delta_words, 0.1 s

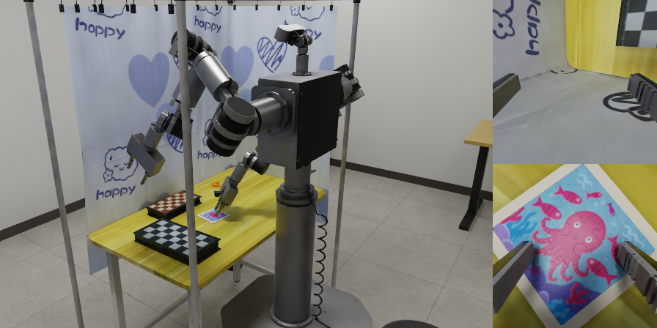R -134 877 1780, -49 87 -6, -12 1 99, 59. L -413 593 1514, -45 82 35, 66 57 -48, 78. Camera 901, 0 34 94, 100 0 0

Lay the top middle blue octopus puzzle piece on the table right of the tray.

R down 1 near 1 tipaway 0 close 1 L right 0 tipaway 0
